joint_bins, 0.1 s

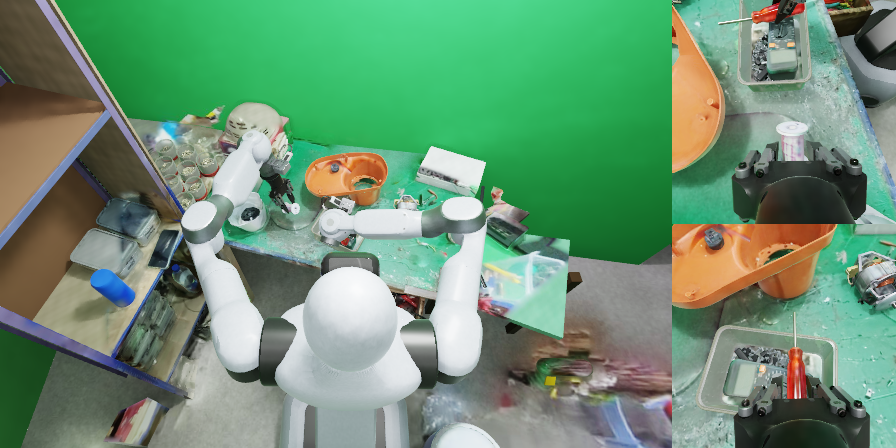R joints 23 74 -76 95 149 17 75, 516 -9 76, 43 -15 -89, -35 -94 -1, 31. L joints -20 -62 58 -41 -12 -17 85, 611 202 97, -15 -28 -95, -88 48 0, 39. Camera -199 14 1310, 52 1 -85, 1 -100 -1

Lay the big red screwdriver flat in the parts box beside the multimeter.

128 128 128 129 128 128 128 0 128 128 128 128 128 128 128 0
